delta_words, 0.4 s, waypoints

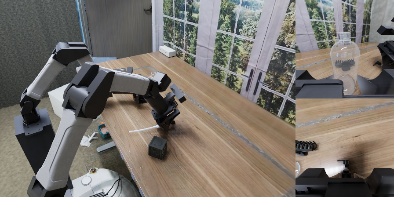R 70 589 655, 51 84 18, 29 3 -96, 45. L 21 568 851, 100 0 -3, -3 0 -100, 74. Camera 603, 0 56 83, 100 0 0

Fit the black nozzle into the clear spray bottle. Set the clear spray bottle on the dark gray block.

R left 18 up 28 away 3 tipaway 2 tipleft 2 open 1 L right 0
